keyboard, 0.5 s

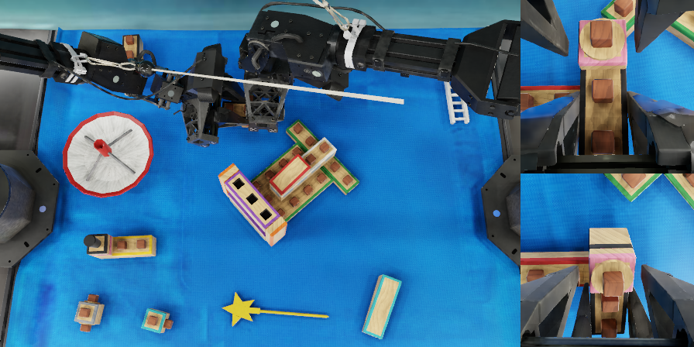R -4 719 346, 0 100 0, -8 0 -100, 44. L -40 745 349, 80 60 -2, -9 9 -99, 31. Camera 791, -2 95 30, 100 2 0

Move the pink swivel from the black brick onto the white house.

L> r1 x31
